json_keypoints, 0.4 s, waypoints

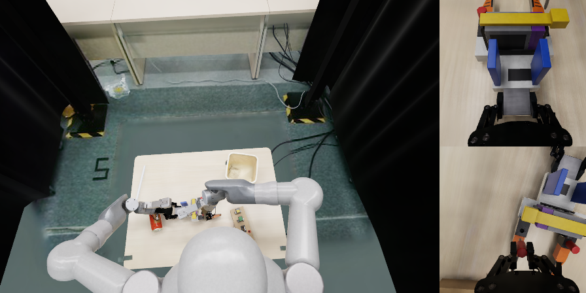R 308 73 103, -8 24 -97, 96 30 -1, 14. L 351 213 27, 2 -77 -64, -100 -2 1, 36. Camera 48 -8 1299, 46 -1 -89, -6 -100 -2
{"right": {"points": [318.2, 44.8, 218.7, 291.9, 68.3, 102.8, 324.5, 78.4, 102.4]}, "left": {"points": [349.0, 305.5, 103.2, 322.8, 212.5, 26.8, 378.8, 213.8, 26.5]}}

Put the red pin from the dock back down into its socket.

{"right": {"points": [319.8, 50.5, 209.2, 300.0, 76.3, 93.2, 319.1, 82.2, 93.0]}, "left": {"points": [347.9, 305.0, 103.8, 340.8, 212.8, 26.6, 360.8, 213.5, 26.6]}}
